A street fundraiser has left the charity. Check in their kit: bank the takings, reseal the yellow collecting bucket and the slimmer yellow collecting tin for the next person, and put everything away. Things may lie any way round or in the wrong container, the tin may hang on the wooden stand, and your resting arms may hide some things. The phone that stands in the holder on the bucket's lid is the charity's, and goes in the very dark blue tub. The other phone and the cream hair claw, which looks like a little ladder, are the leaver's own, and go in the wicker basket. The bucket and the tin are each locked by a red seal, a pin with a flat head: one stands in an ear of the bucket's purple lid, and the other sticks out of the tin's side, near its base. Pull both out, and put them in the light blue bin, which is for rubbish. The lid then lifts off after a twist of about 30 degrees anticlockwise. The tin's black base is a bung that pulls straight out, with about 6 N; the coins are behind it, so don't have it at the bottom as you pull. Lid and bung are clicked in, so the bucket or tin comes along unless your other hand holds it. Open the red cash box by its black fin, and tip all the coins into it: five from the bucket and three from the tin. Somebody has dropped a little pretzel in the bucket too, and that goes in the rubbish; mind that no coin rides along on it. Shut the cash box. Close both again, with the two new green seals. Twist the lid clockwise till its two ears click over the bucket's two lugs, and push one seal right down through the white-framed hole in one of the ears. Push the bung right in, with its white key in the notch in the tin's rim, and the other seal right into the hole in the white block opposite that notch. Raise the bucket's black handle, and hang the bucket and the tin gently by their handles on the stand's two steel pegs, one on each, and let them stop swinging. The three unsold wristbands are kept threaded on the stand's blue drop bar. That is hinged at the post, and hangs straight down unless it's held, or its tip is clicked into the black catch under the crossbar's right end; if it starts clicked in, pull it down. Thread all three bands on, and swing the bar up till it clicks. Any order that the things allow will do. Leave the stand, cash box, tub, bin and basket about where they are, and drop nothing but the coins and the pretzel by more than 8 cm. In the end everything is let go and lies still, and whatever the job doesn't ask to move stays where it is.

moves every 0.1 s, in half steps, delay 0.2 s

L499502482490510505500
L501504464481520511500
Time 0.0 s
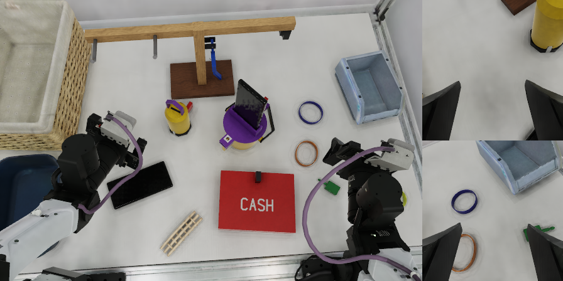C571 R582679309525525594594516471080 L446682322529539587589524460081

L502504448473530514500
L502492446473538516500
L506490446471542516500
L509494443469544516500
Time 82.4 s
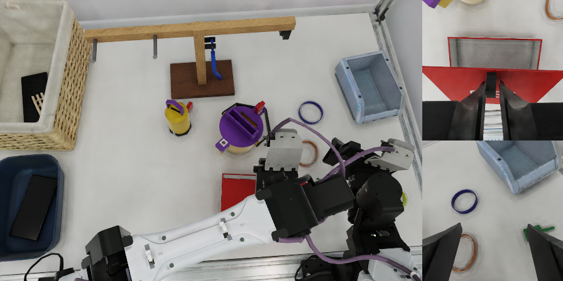C571 R582679309525526594594517471080 L526667282496581559600506500013

L489464393509504493500
L487472407504504494500
L487480393504506496500
L485492386504506496500
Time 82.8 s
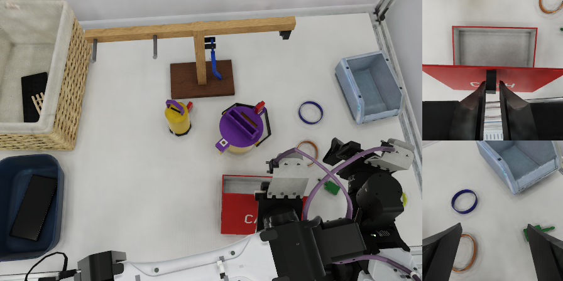C571 R582679309525526594594517471080 L526662272496574568600504501013

L486496403502504496500
L484508394500506498500
L486516403498504498500
L485522409500504498500
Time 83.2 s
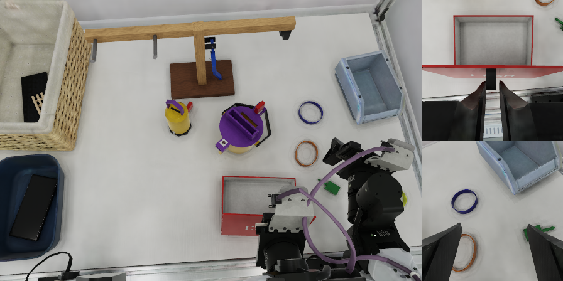C571 R582679309525526594594517471080 L526660261498567574600503500013

L484522420494504500500
L486526429494502502500
L485528441494502502500
L484530447
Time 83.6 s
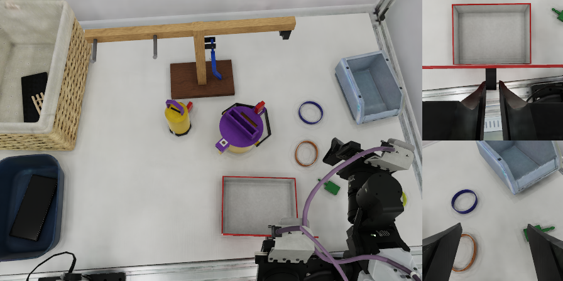C571 R582679309525526594594517471080 L526661253500563578600502499013

L484532451496500502500
L486532453
L485532457496498502500
L485534457496498504500
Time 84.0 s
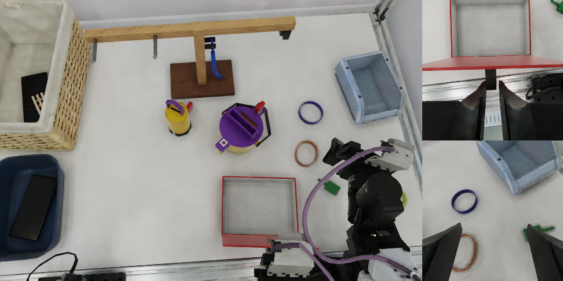C571 R582679309525526594594517471080 L526662248502562579600501497013

L486536455496498504500
L485536459494498504500
L485532463492496503500
L484530469490496503500
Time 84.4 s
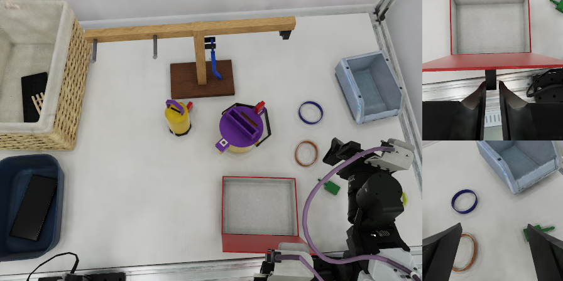C571 R582679309525526594594517471080 L526663246502559580600501496013

L484528473490496503500
L484528473490496503500
L486528473490496503500
L486526477490498503500
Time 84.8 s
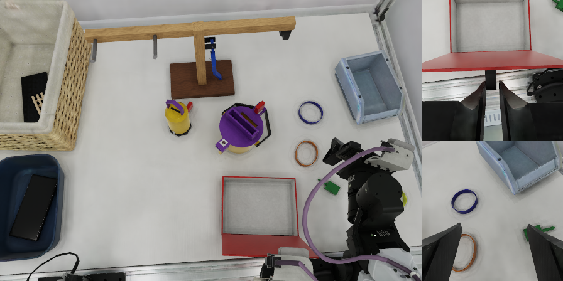C571 R582679309525526594594517471080 L526664245502559581600501497013

L485522483490498505500
L487520487490498505500
L487516491492498505500
L489512493492498505500
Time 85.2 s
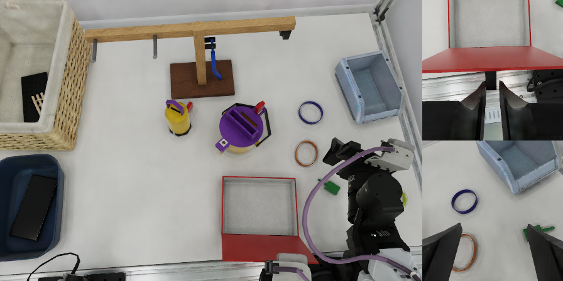C571 R582679309525526594594517471080 L526665243503559581600500496013

L488512495492498505500
R477484508494506502500 L492508495494498504500
R453468514488512503500 L496504498496498502500
R434452521484516505500 L500502500498498500500
R436452521479526506500 L500500500498498502522
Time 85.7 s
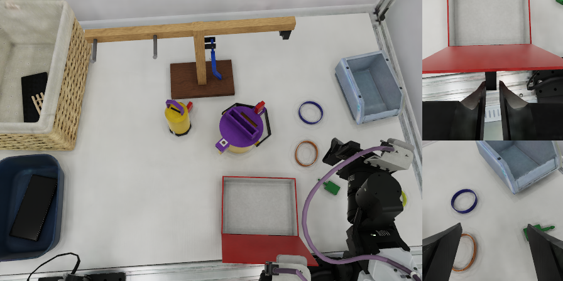C571 R580678310524526593594516471080 L526665242503559580600500496013

R451474512472534504500 L498500500498498502522
R455488506466538501500 L500498504502500502518
R454490504468538501460 L499476492506506498500
R452488502470538500460 L496462478506514496500
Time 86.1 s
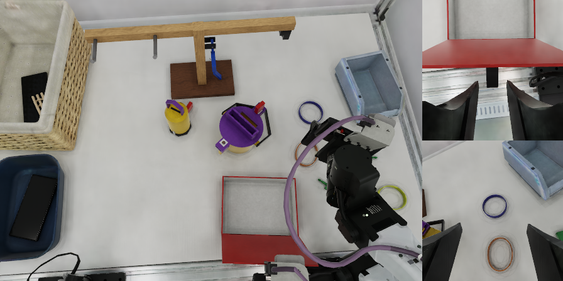C571 R565667316525533591593519468080 L525668241501563578600501498033

R452488500472536500463 L491454465508518497500
R450490500472536500489 L484432471508526495500
R448496500470536498493 L479406488509532493500
R448500498470534496500 L475384508507536489500
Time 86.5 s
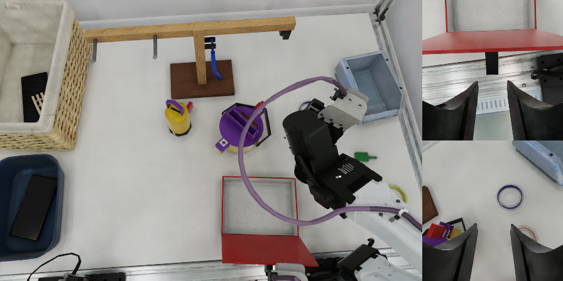C571 R554664320532546583588518456038 L525669237502563577600502496034

R448506496468532493500 L480374524507540483500
R450508492468532493500 L481382533510542481500
R450508492468530493500 L483396539513542483500
R447514490468528493500 L486412553517542483500
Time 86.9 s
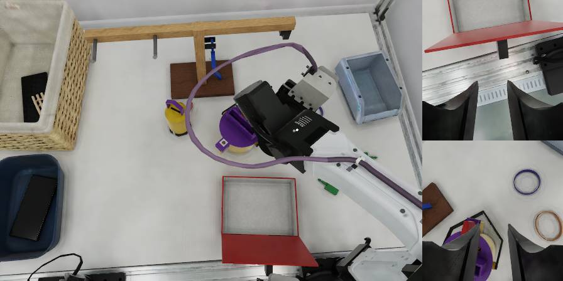C571 R538662326540559570580515442032 L520659234515564575598500480034

R445520486466526493500 L487422567520540482500
R443524483464526495500 L486426579522538480500
R470520476471520492500 L487436587522536476500
R499516466477512488500 L491446592524534474500
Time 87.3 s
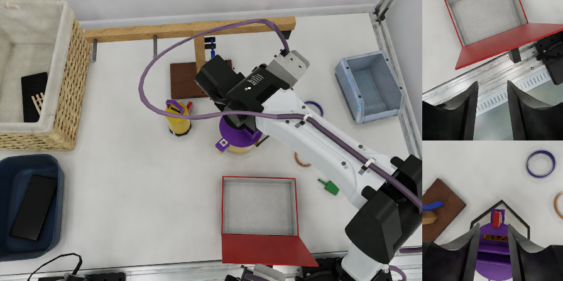C571 R527662331545566560573512432032 L514653238529563572593498464034

R524508456481506486500 L492458596524534474500
R523496464487502487500 L498466594526530474500
R518494471491502489500 L505472593528528472500
R516494475493500489500 L509476591528526472500
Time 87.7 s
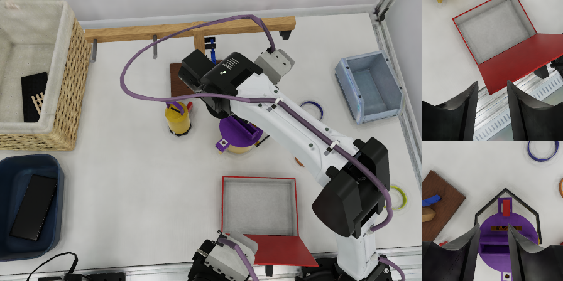C571 R521666332549572550567506426032 L506654252542558570587496450034

R512494481493500491500 L517464566526520474500
R509494487496498494500 L519462566526518474500
R507494493 L519466568528518472500
R504498496 L505482583528516472500
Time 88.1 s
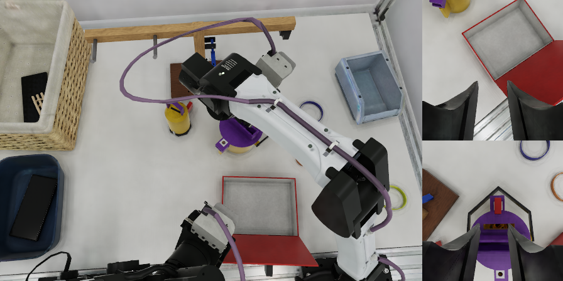C571 R522666329551572548567502425032 L503660263551554568582496442034

R504498498 L504470571526510474500
R504498500 L513464567528512472500
R504498500 L519462568530512470500
L509480585532510473500
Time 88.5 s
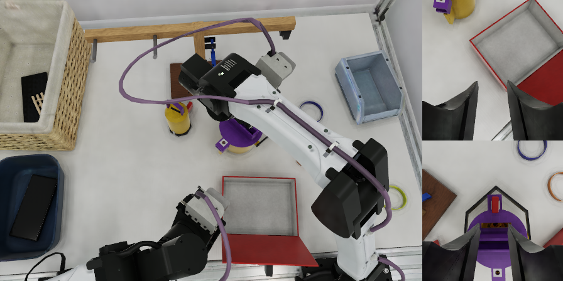C571 R522665329551572547567501426032 L500668271555551566579496438034

R502498500 L508472571530506476500
R502496502 L514476569532508476500
R500494502 L518476570534510475500
R500494504 L509490585536508475500
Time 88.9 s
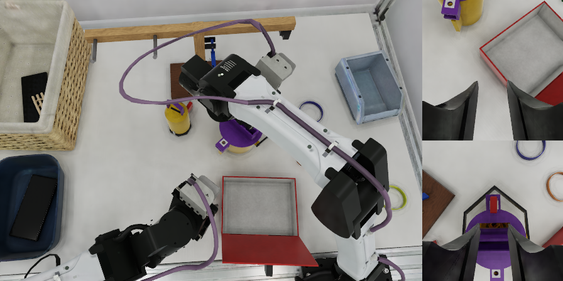C571 R523666328552572547567500426032 L498674279559546567577494436034

R500494504 L508478571534506479500
R500496502 L514470569536506477500
R500498502 L520462574540508473500
L513476583540506475500
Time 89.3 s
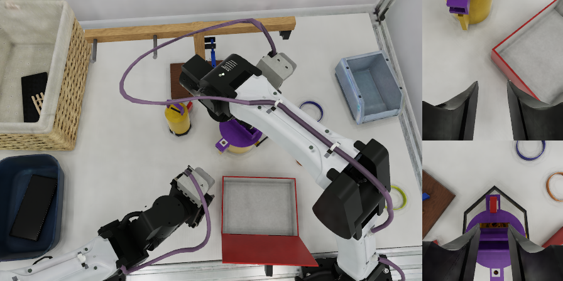C571 R523665328551572547567501426032 L496684286560545566576495435034

L506476573538504481500
L513458565540504479500
L519442562542504475500
L515446561540502477500
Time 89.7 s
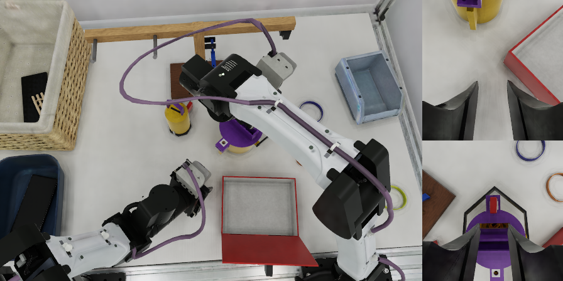C571 R523665328552571547567501426032 L495692293563541566574495433034

L507454559535500483500
L508450553535500483500
L508444549535500485500
L508446547533500485500
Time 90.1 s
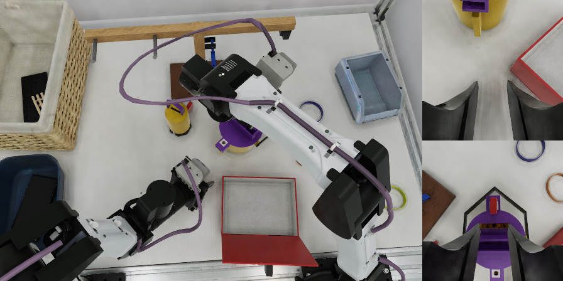C571 R523665328552571547567501426032 L496695297566535567572495431034

L506446547531500486500
L506448549531498486500
L506450549531498488500
L508444545531498488500
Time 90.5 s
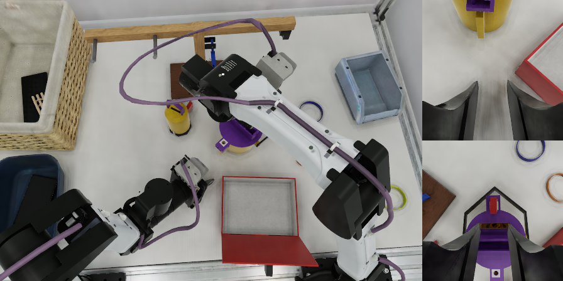C571 R523665328552571547567501426032 L496697299567532567571495430034

L511438543531498488500
L511434541529498488500
L511436541529496488500
L509436541527496488500
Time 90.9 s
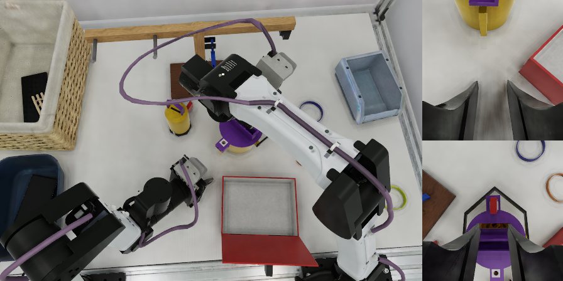C571 R523665328552571547567501426032 L495698299568531567571496430034

L509438541527496488500
L509442537525496490500
L510448529521496490500
L507462519515498493500
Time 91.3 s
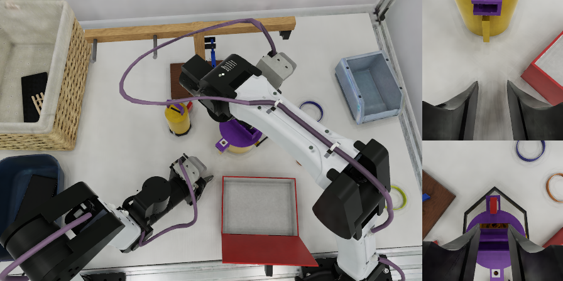C571 R523665328552571547567501426032 L496696302568528568571498430034

L501476510508498495500
L500486506
L500490504
L500494502
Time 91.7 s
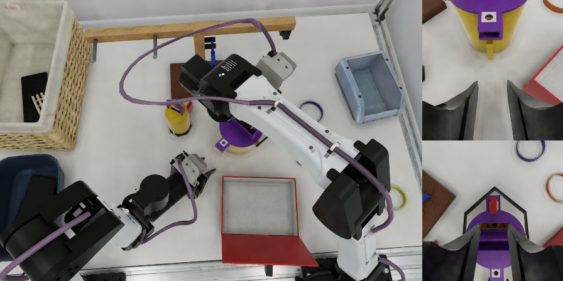C571 R523665328552571547567501426032 L497691304569521570571501430034

hold
hold
hold
L498506498
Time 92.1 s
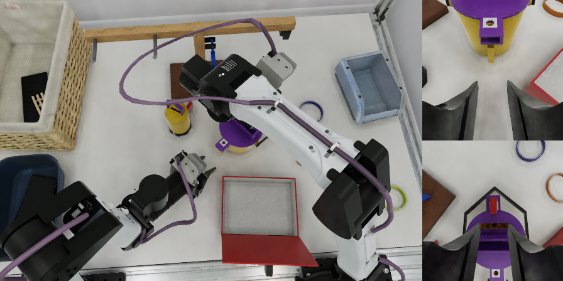C571 R523665328552571547567501426032 L497690304569519570571501430034

L498506498
L498506498
L498506498
L498506498
L498506498
L498506498
L500506498
L500506498
R509518511498500500500 L515508515
R515532519496500500500 L528512528498498502500
R520542524 L537514539
R524548520492500497500 L533526535
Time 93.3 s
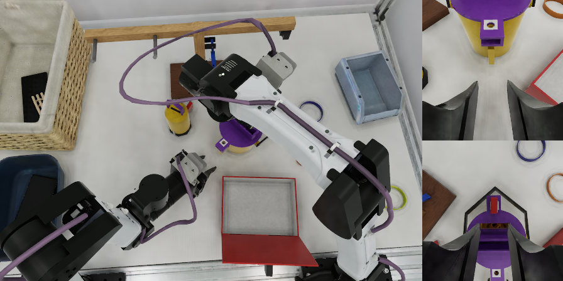C571 R522665329551571548567502426032 L498689306569518570571501430034

R523542516492500497500 L519536516494498505500
R519538514492500497500 L515536509494500505500
R517538509492500497500 L515530507494500504500
R519540508492500497500 L519526508
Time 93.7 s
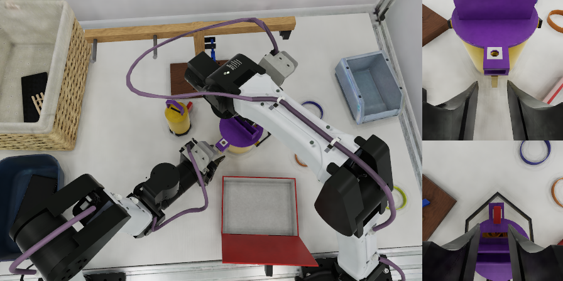C571 R524668332551571548567502426032 L502689311568517571572502431034

R522540506492500497500 L517524507
R521538508492500497500 L516526505
R521534508492500497500 L516528503496502504500
R518530505494500500500 L514528501496502504500
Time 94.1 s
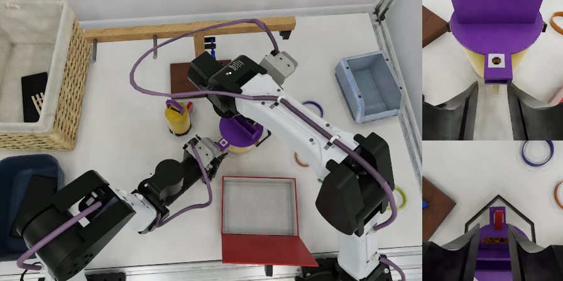C571 R525671333551571548567501426032 L504689314568516572573501431034

R516530503492500497500 L514526501496502504500
R516530501492500497500 L512524499
R516524501494500500500 L512522499
R514524499492500499500 L510520497
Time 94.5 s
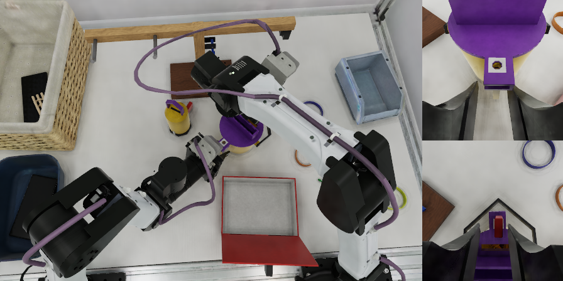C571 R526673334551571548567501426032 L506691315568517572573501431034

R514522497492500497500 L508518495
R512518497494500500500 L508518495
R512518497494500500500 L508516495
R510516497494500500500 L506514496
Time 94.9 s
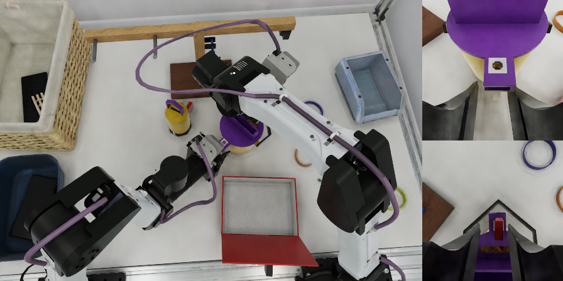C571 R527674335551571548568501426032 L506691315568518571572501431034

R506508496 L504508496
R500504498 L504502496
R496504496 L504500496
R496502496 L504500496
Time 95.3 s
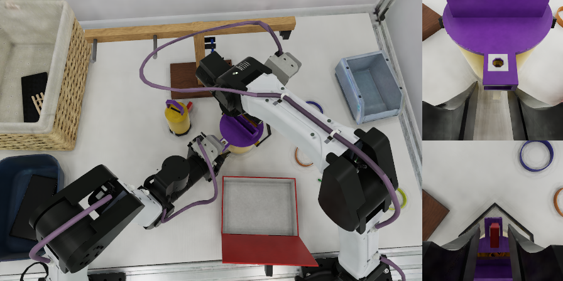C571 R529676335552572546567499426032 L506693316567519571573501431034

hold
hold
hold
hold
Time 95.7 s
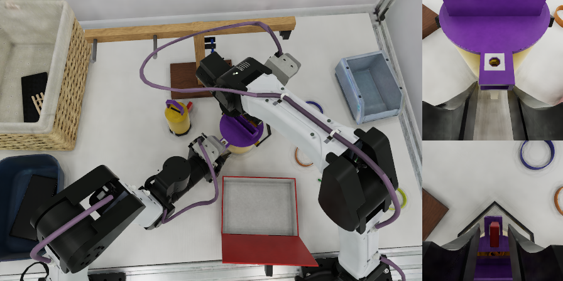C571 R528676335552572546568499426032 L507694315568520571572501431034

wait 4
R502498500500502500468 L500498500500500500467
R502500500500502500468 L500498500500500500467
R502500500500502500480 L500498500500500500478
R500500498500500498490 L496500504500498500493
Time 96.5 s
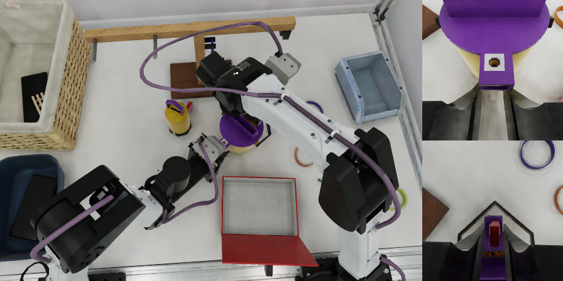C571 R528676335551573546567499426015 L507693315568519571572501431016

R500500498498500498490 L496500504500498500493
R500500498498500498490 L496500504500498500493
R504488500 L496500502
R502476500 L498498502
R502464500
R500458500
R502460502
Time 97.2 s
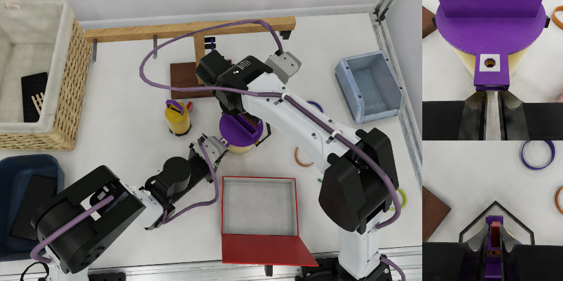C571 R528674335551573546567500426010 L507693315568519571572500430009

R500460502
R527468510498502502490
R555472518496504504490
R578476524494508505490
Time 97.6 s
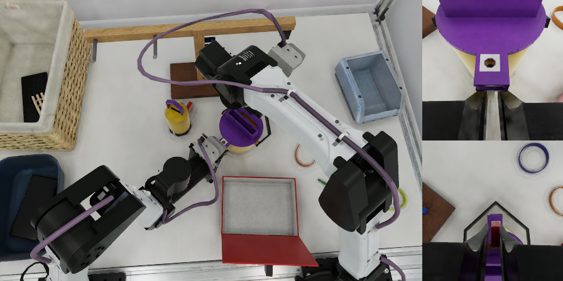C571 R528667335551572546567500426010 L507693315568519571572500430009

R567480519496504504490
R561482519496502506490
R557490519496498506490
R564492525495498510490
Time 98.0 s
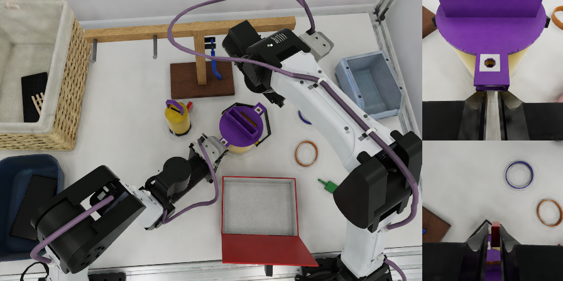C571 R541663338553574541562499421010 L507693315568519571572500430009

R552494524497498508490
R556492531497500508490
R554494532497498508490
R561498535497498510490
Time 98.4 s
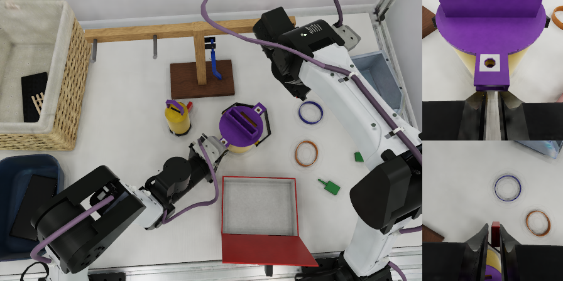C571 R552661340553577536559498419010 L507693315568519571572500431009

R550496532499498510490
R555494537501500510490
R553494536501498510490
R561494543503498510490
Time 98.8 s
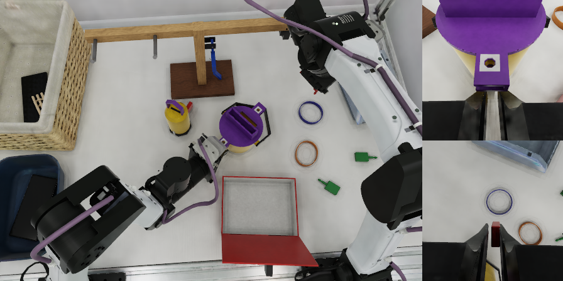C571 R563662343552580531556496417010 L507693315568519571572500431009

R547492542505498510490
R554496547505498508490
R554504549503498510490
R562512553503498510490
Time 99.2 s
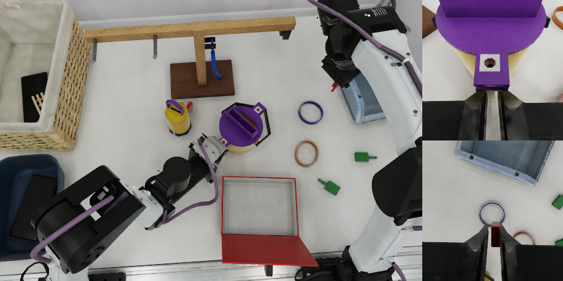C571 R574661345550582527553496415010 L507693315568519571572500431009

R548518548501498508490
R554530549499498508490
R554536551497496508490
R560536555499496510490
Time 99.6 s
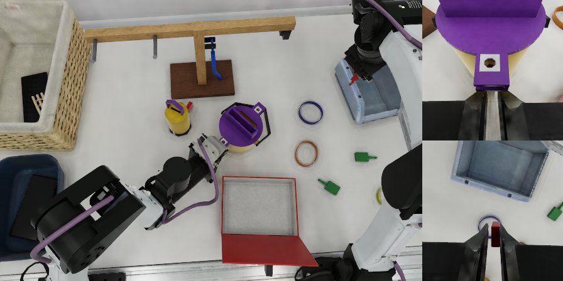C571 R585660348548584525549498413010 L507693315568519571572500431009

R552532552501498508490
R548532546502498506490
R537528545502496506490
R527528544504494504490
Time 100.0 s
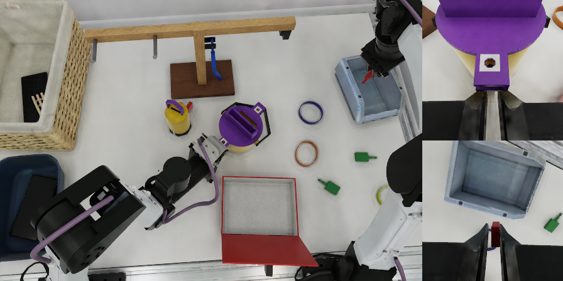C571 R595664351546586522547497412010 L507693315568519571572500431009

R527528542504494504490
R523528536502496504490
R521524538
R519522538
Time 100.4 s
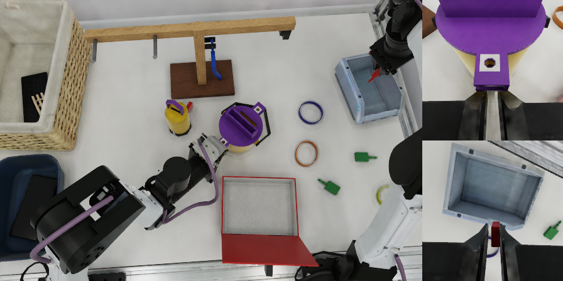C571 R600665354544587521547497412010 L507693315568519571572500431009

R516524531
R516524529502496504490
R517522534
R511522533
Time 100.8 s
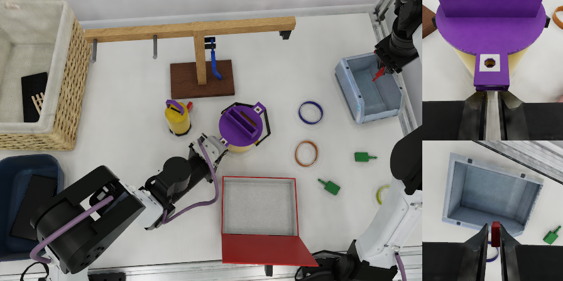C571 R603666355543588520546497411010 L507693315568519571572500431009

R506522525
R500520522
R498520520
R498520522
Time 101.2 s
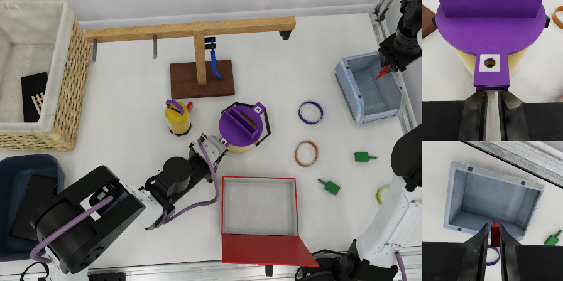C571 R605667356543588521546499411010 L507693315568519571572500431009

R498518522
R500518520
R501510518
R501502514
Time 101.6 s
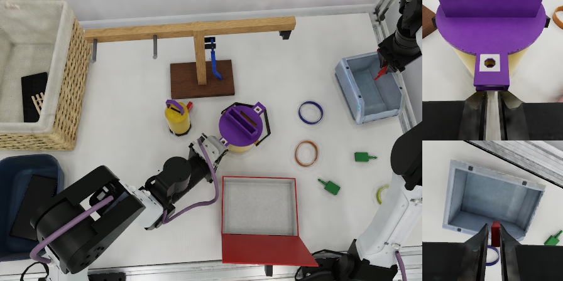C571 R605669357542588520547498412010 L507693315568519571572500431009

R499494508
R502494506
hold
hold
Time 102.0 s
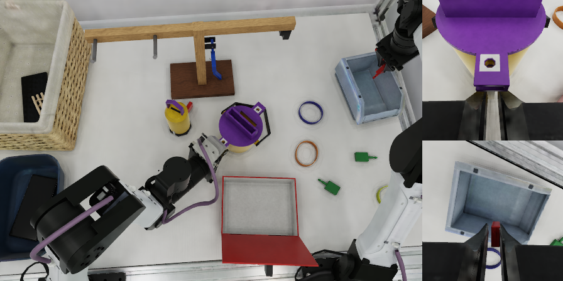C571 R605670359542588522548499412010 L507693315568519571572500431009

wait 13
R500530498
R500556498
R500584498
R502586500
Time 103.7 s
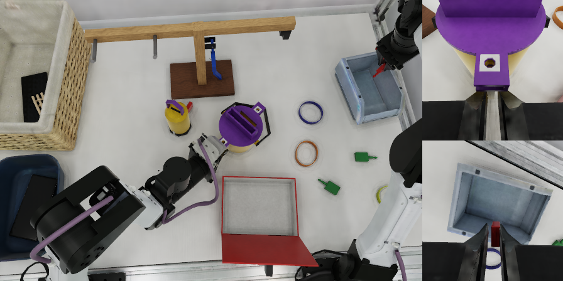C571 R605671359542588522548499412010 L507693315568519571572500431009

R503562512508500499490
R503542518512500497490
R503526518512500497490
R503522510508500499490
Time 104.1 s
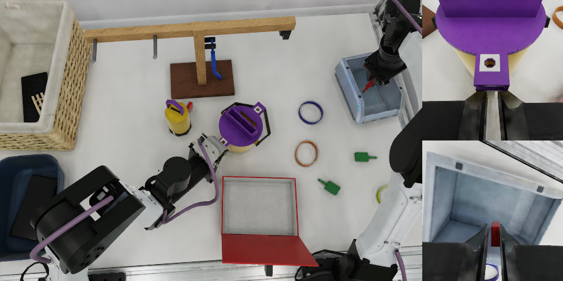C571 R605684357541589518548496412010 L507693315568519571572500431009

R504516506
R502510504
R500510500502500498516
R500510496500500500516
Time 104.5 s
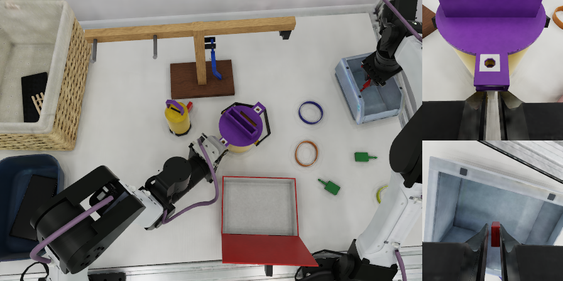C571 R605687359541589521548499412010 L507693315568519571572500431009

R500510494500500500515
R500510494
R500508494
R500504496
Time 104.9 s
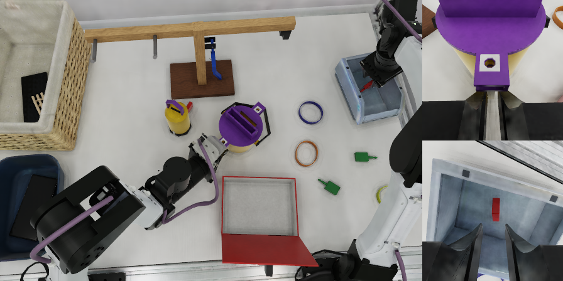C571 R605688360541588522548500412025 L507693315568519571572500431009

hold
R502458502
R500422500
R498386498
